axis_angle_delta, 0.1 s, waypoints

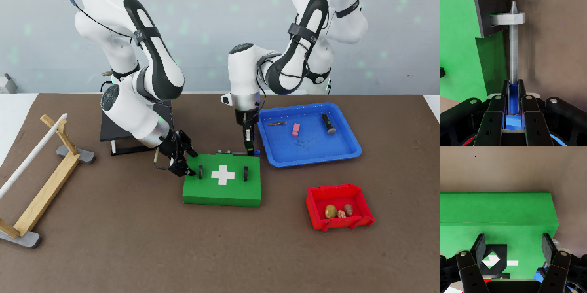R 520 -96 62, 4 53 -85, -100 7 0, 69. L 457 92 43, 39 13 -91, -92 12 -38, 13. Camera 1034 -25 847, -60 1 -80, 1 100 1

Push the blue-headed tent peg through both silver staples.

right position: 0.4 0.4 -2.7; rotation: -0.06 0.93 0.35 0.8; gripper: 7.0
left position: -0.3 -0.5 -0.8; rotation: -0.92 0.11 0.37 4.1; gripper: 0.0
